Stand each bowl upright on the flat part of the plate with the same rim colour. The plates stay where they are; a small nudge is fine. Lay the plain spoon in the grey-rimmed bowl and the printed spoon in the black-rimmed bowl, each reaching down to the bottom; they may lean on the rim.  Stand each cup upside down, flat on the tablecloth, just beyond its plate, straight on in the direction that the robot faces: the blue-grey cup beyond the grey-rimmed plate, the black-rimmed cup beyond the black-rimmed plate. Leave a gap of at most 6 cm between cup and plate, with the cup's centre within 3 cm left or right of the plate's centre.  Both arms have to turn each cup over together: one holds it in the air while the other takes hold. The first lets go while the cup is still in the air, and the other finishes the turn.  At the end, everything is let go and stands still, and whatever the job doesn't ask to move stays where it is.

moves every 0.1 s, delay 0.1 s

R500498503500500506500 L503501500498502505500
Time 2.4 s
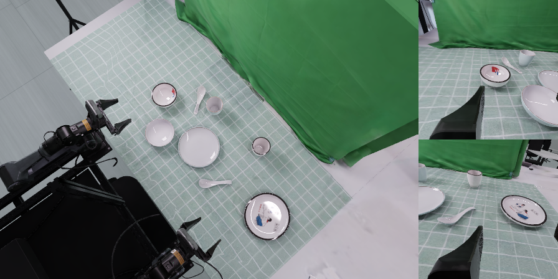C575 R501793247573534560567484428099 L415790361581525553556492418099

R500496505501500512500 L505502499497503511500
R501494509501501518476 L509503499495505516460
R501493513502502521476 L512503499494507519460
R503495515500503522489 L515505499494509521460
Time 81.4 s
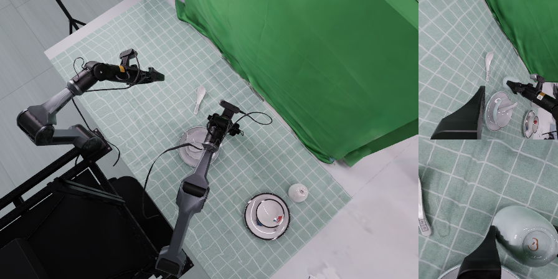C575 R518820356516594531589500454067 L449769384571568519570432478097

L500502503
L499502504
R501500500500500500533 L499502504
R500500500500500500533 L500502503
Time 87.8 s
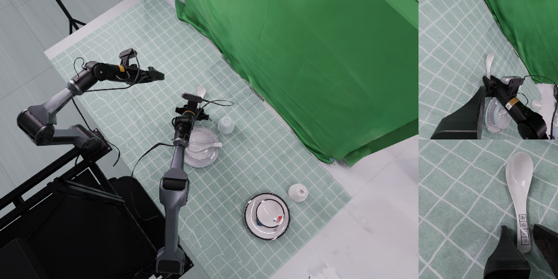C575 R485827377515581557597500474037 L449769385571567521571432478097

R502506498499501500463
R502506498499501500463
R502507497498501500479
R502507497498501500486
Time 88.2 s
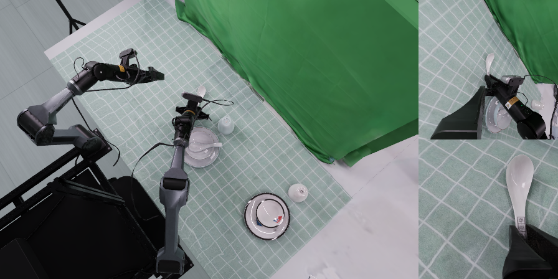C575 R485827378515580558597500474015 L449769385571567521571432478097

R502507497498501500486
R502507496498500500486
R501498496
R501490496
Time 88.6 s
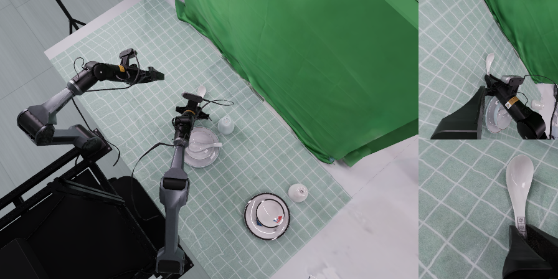C575 R485827378516580558596500474015 L449769385571567521571432478097

R501479495
R501469495
R501464497
R500464498
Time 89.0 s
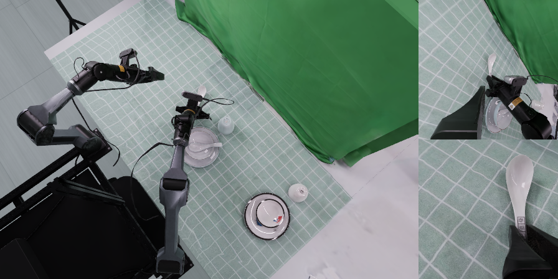C575 R486823377516581556596499474015 L449769385571567521571432478097

R500475498
R500486497
R500493497
R500495498
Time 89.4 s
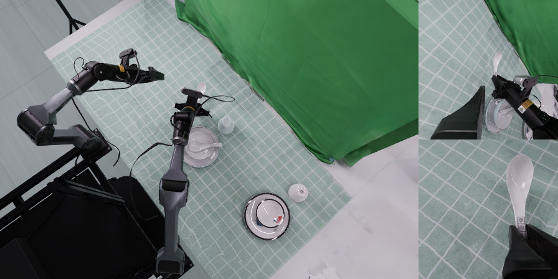C575 R486816377516581557596499474015 L449769385571567521571432478097

R500495498
R500494498
R500495498
R500495498
R500495498
R500495498
R500495498
R500495499
R500497499
hold
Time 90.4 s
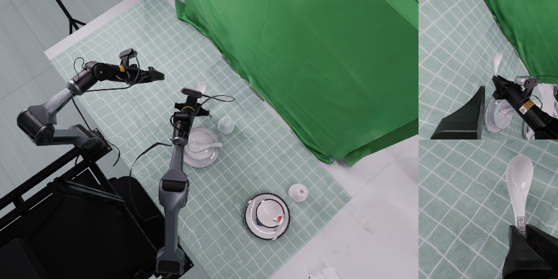C575 R485815377516581557597499474015 L449769385571567521571432478097

hold
hold
R508494495499503501490
R516491490499505502490
R525485483498507504490
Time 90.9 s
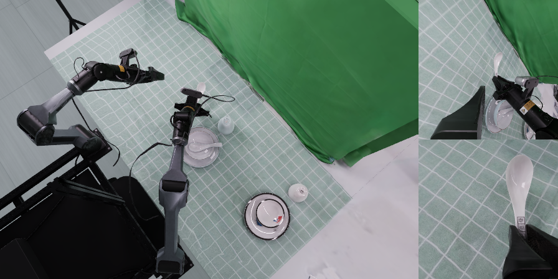C575 R485814376516581556596500474015 L449769385571567521571432478097

R532483478497509505490
R534483474496509505490
R532484472496509505490
R529485471496509506490
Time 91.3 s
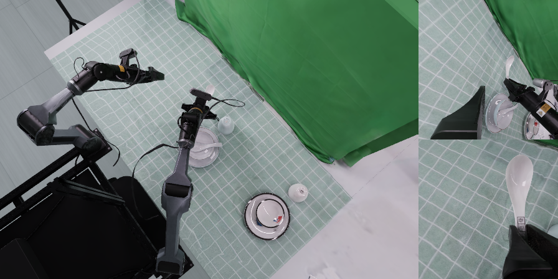C575 R494807370517583553594503466015 L449769385571567521571432478097

R527485470497508506490
R526485469497509507490
R525485469497509508490
R524486467497510508490
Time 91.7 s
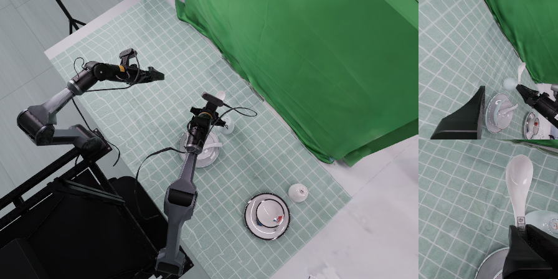C575 R502801362516585550590507458015 L449769385571567521571432478097

R524488466497511509490
R523490465497512510490
R523491464497513511490
R522493463498514511490
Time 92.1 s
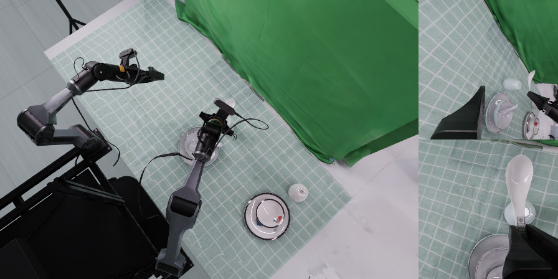C575 R511794351514588546583515447015 L449769385571567521571432479097

R521494462498515512490
R520495462498516512490
R519495461498517512490
R519496461498518512490
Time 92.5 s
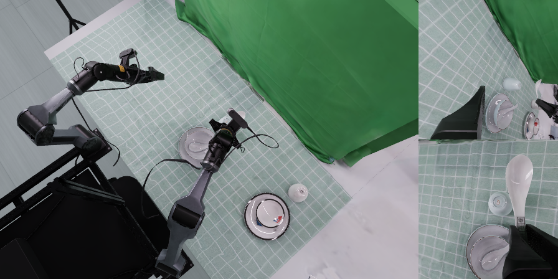C575 R518790339510590543572523434015 L449769385571567521571432479097

R519497461498518512490
R518498460498518512490
R517499459498518512490
R517500459498519511490
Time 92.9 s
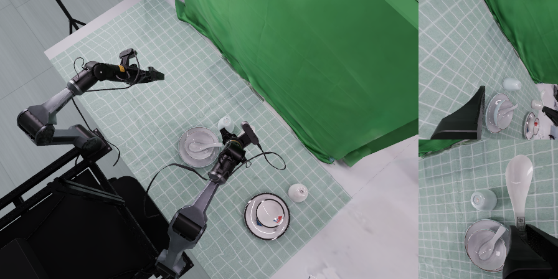C575 R524786326508591541555530422015 L449769385571567521571432479097

R517500459498520511490
R516501459498520511490
R516502459498520511490
R516503458498521510490
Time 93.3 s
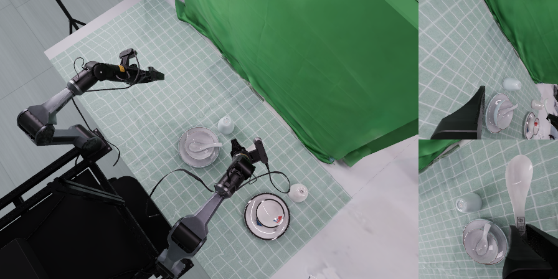C575 R530785313507592538534534412015 L449769385571567521571432479097

R515503458498521509490
R515504458498521509490
R514504458498521509490
R514506458498521508490
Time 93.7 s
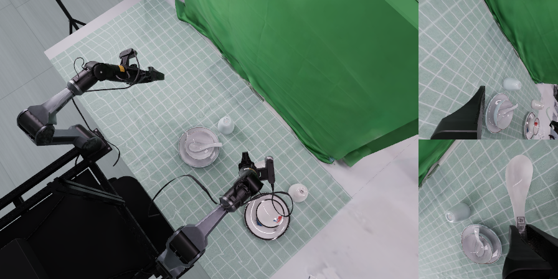C575 R536784300508593535510535407015 L449769385571567521571432479097

R514507458498522508490
R513509457498522507490
R513510457498522507490
R513512457497521507490
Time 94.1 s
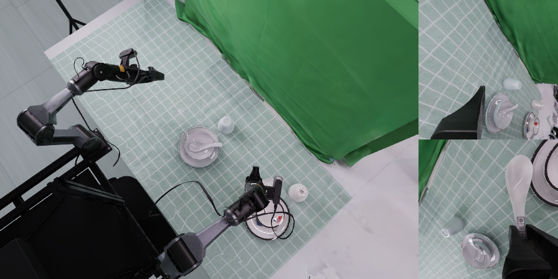C575 R540784287510594532486533407015 L449769385571567521571432479097

R514514458497520506490
R513520460495518506490
R512526462494517507490
R509533473494511507490
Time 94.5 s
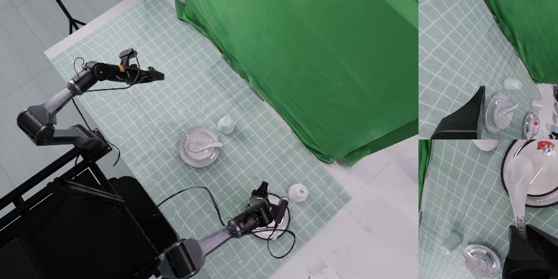C575 R544787275510595528465530411015 L449769385571567521571432479097

R506539482494506508490
R503533490495503507490
R502532493495501506490
R501529495496500506490
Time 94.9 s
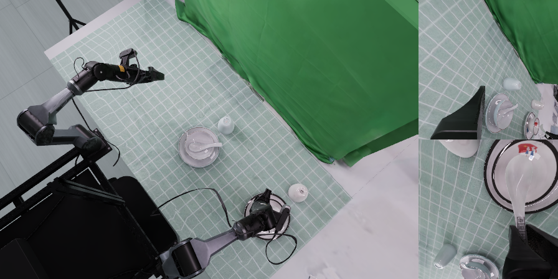C575 R546796270505597524457523413015 L449769385571567521571432479097

R501527495496500505490
R501526494496500505490
R501523495497500505490
R500521495497500504490
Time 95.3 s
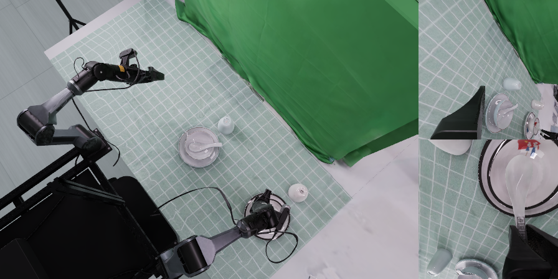C575 R546802270501598521457520412015 L449769385571567521571432479097

R500519495497500504490
R500518495497500504490
R500518495497500504490
R500518495498500504490
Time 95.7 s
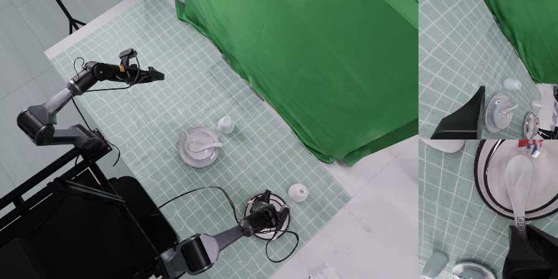C575 R546805270498598520457517411015 L449769385571567521571432479097

R500515496498500503490
R500512496
R500510496
R500509496
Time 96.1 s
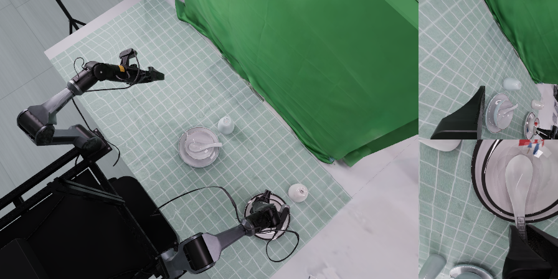C575 R546807270497598519457516411015 L449769385571567521571432479097

R500509495
R500509496
R500509496
R500509496
R500509496
R500508495
R499507496
R499505497
R499504498
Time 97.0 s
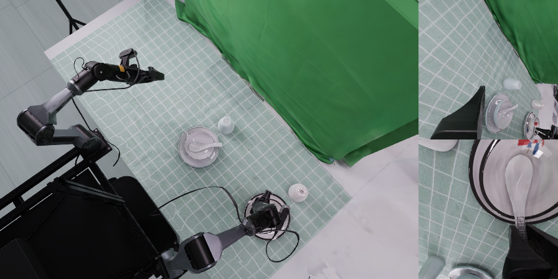C575 R546809269496598518457515411015 L449769385571567521571432479097

R499503498
R499503498
R499503498
R499503498
R499503498
R499503498
R500502498
hold
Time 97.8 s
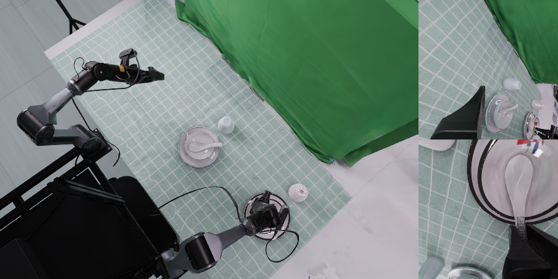C575 R546809269495598518456514411015 L449769385571567521571432479097

hold
hold
hold
R500500500500500500514
R500500500500500500514
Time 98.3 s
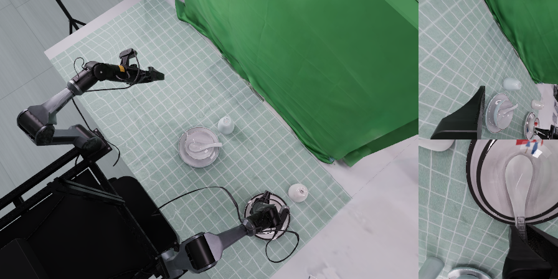C575 R546809269495598518456514411015 L449769385571567521571432479097

R500500500500500500511
hold
hold
hold
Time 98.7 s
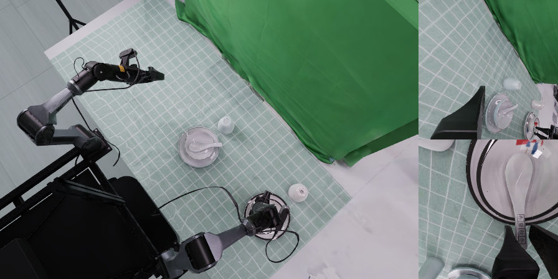C575 R546809269495598518456514411028 L449769385571567521571432479097

R500492499500500498500
R500484497501501497500
R500473496502501495500
R499466494502502493500
R498463489502501492500
R497463484502501491500
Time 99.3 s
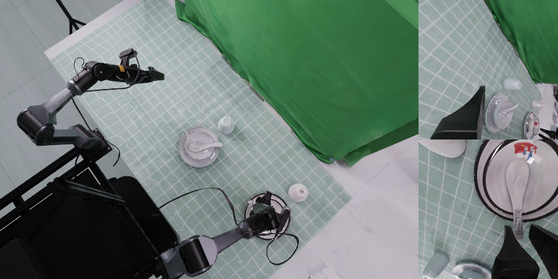C575 R547802268502598521457520412028 L449769385571567521571432479097

R495467476501500491540
R494470472501498490540
R493474469500497488540
R492476467499496487536
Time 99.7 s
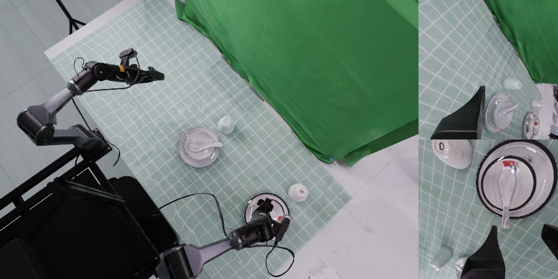C575 R546791260512597523459526413069 L449769385571567521571432479097

R494478466498496484523
R495479466498495483508
R496480465496495482500
R496482467495496482500
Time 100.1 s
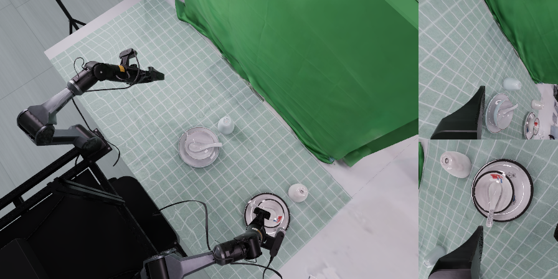C575 R543785249526594523467531411098 L449769385571567521571432479097

R498486476496497486500
R498488480496497488500
R498489482496498489500
R498490483496498490500
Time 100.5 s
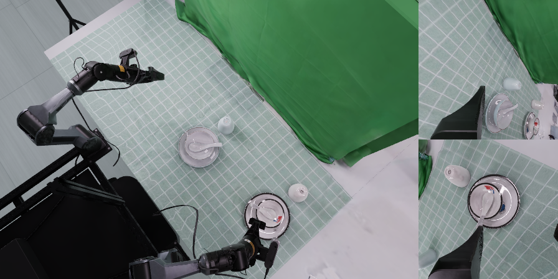C575 R542781241539590520475531408098 L449769385571567521571432479097

R498491485496498491500
R499492489497498493500
R499493491497499494500
R499493492498499494500
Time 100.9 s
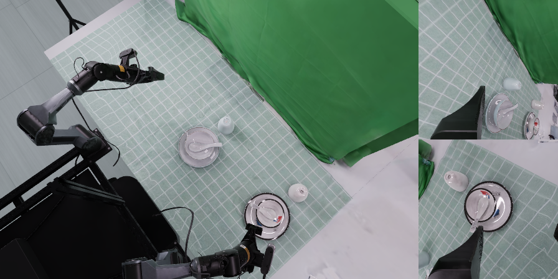C575 R541779236546587518479530407098 L449769385571567521571432479097

R499493491498499494500
R499493491497499494500
R499493492497499494500
R499494495498500495500
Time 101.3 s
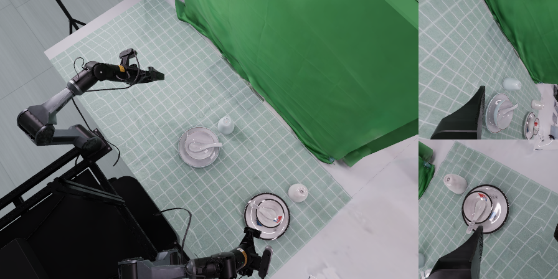C575 R540778233550585516481529406098 L449769385571567521571432479097

R500495497499500497500
R501496499
R501496499
R501496499
R501496499
R501496500
R501496500
R501496500
R501496500
R501496500
R501496500
R501496500
R501497500
R501497500
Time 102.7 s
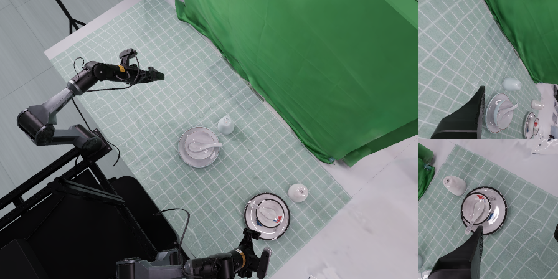C575 R540777232551584515482528406098 L449769385571567521571432479097

R501498500
R501498500
R501498500
R501498500
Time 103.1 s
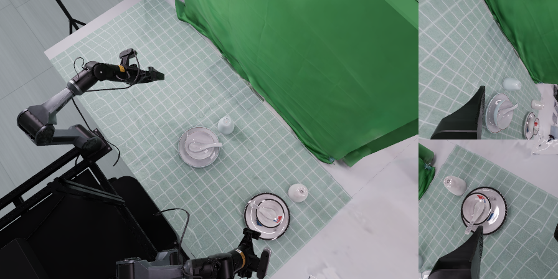C575 R540777232552584515482528406098 L449769385571567521571432479097

R501498500
hold
hold
hold
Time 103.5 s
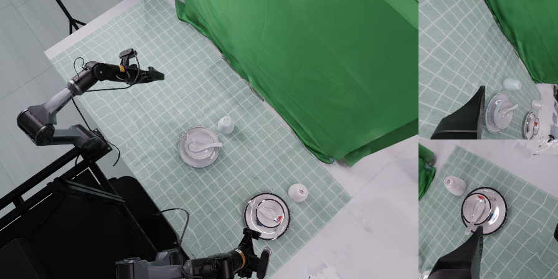C575 R540777232552584515482528406098 L449769385571567521571432479097

done
